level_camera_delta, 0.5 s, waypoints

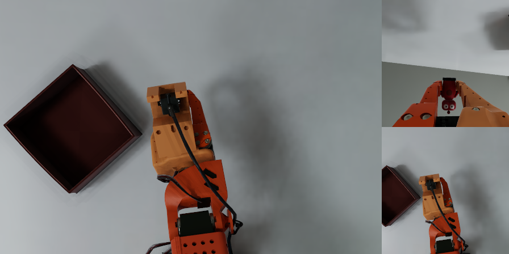R 12 496 49, -11 51 86, -98 9 -17, 17. Camera 577, 4 100 3, 100 -4 0

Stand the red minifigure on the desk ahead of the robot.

R532539496512515501497
